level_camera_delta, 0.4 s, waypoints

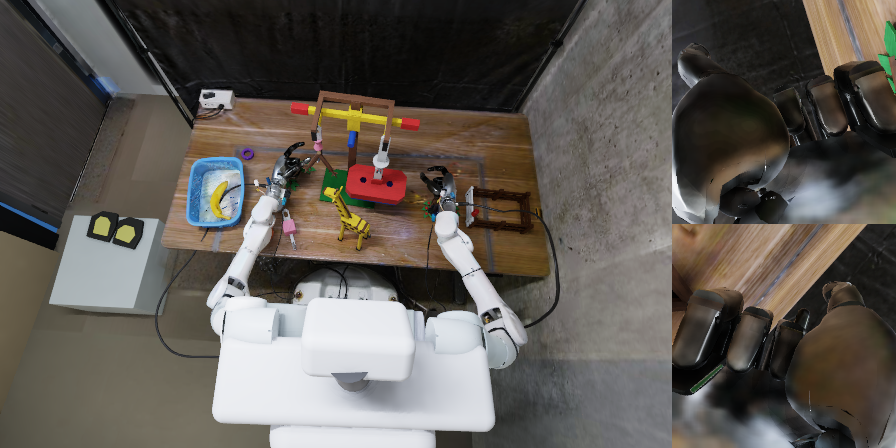R 333 1136 652, -60 40 69, -80 -24 -55, 27, tips -27 -143 238, -26 -179 240, -7 -144 142, 13 -145 137, 32 -150 128. L -112 1105 710, 92 -18 36, -25 44 86, 95, tips -45 118 232, -49 229 232, -12 152 144, 5 158 133, 24 163 123. Camera 1254, 0 93 36, 100 0 0

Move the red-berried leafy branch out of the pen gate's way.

R559534460475521459499t500500500i500500500
